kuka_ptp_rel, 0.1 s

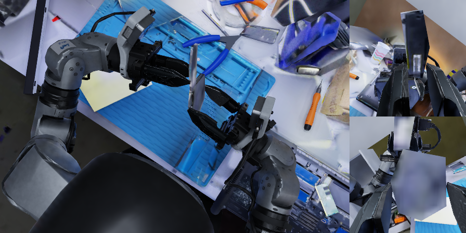R joints -19 -12 10 -5 40 33 66, 225 35 194, 4 97 22, 87 7 -49, 58. L joints -16 28 24 -21 -56 65 -63, 234 73 249, 22 -94 24, -82 -5 57, 20. Camera 104 9 752, 13 9 -99, 55 -83 0

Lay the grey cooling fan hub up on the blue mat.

R: PTP_REL {A1 -0.14, A2 -0.11, A3 -0.14, A4 0.10, A5 -0.09, A6 0.23, A7 0.22}
R: GRIP(79.2)
L: GRIP(0.0)
